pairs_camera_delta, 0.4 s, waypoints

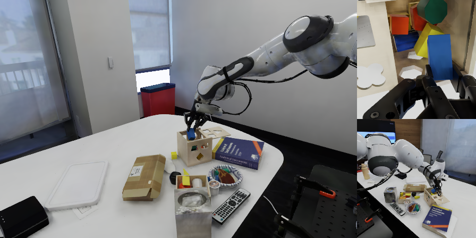R 67 55 1101, -30 86 40, -92 -15 -36, 30. Camera 616, -3 -93 -37

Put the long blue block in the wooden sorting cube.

position x=-9 y=+3 z=-5 rotation rx=-0.1 ry=-1.7 rz=-1.2 grip=-30
